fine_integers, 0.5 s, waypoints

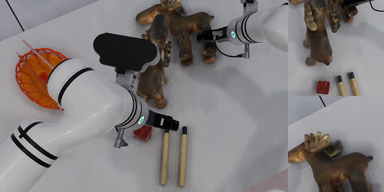R 476 -283 67, 41 7 -91, -34 -92 -22, 46. L 322 -43 218, 1 -31 -95, -68 -70 22, 61. Camera 141 74 1002, 29 -15 -95, -46 -89 0
47620,-28322,6737,-28733,5716,-5923,4633,32216,-4311,21840,26490,-10345,1794,6125

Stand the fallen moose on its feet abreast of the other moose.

47878,-28162,6265,-28746,5641,-5941,0,32209,-4217,21848,26464,-10161,1801,6176
